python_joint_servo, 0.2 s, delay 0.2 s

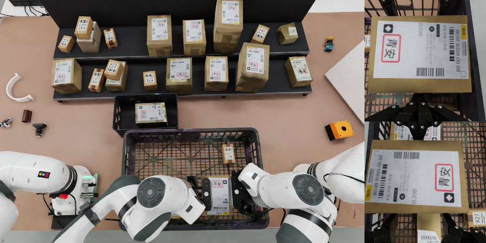R joints 36 -82 72 -163 79 107 -40, -65 -152 193, 0 29 -96, 100 1 0, 71. L joints -10 -68 -86 -138 -86 120 43, -69 -21 187, -1 -38 -93, -100 0 1, 0. Camera -90 32 1040, 34 0 -94, -1 -100 -1
right.servo_j([0.636, -1.425, 1.248, -2.846, 1.382, 1.863, -0.696])
right.gripper.move(0.071)
left.servo_j([-0.174, -1.181, -1.499, -2.401, -1.508, 2.102, 0.744])
left.gripper.move(0.000)

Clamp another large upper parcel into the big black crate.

right.servo_j([0.638, -1.399, 1.566, -2.843, 1.697, 1.994, -0.698])
left.servo_j([-0.085, -1.248, -1.715, -2.332, -1.753, 2.237, 0.805])
